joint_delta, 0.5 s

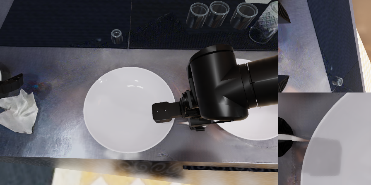R joints 47 -157 -54 -127 -91 64 17, 326 -140 26, 2 -16 -99, 100 8 1, 10. L joints -7 47 33 -127 14 81 -57, 470 444 140, 75 -31 -58, -39 -92 -1, 94. Camera 152 45 633, 43 0 -90, -1 -100 0

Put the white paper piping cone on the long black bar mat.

R423519445450429531496493
